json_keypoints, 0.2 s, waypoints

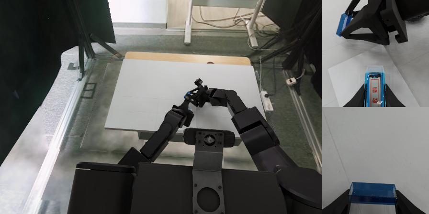R 608 -28 27, 41 77 -49, 88 -48 -1, 48. L 478 -11 56, 68 -37 -64, -47 -88 1, 18. Camera -94 75 886, 58 4 -81, 7 -100 0
{"right": {"points": [558.7, -119.8, 86.4, 578.4, -11.8, 27.3, 637.9, -44.0, 27.0]}, "left": {"points": [397.0, 33.0, 132.9, 469.2, -27.8, 56.3, 487.2, 6.0, 56.0]}}

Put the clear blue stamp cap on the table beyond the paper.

{"right": {"points": [558.8, -119.4, 85.7, 597.1, -21.3, 26.8, 619.3, -33.3, 26.6]}, "left": {"points": [399.7, 31.2, 135.6, 473.4, -20.3, 55.5, 482.8, -2.6, 55.4]}}
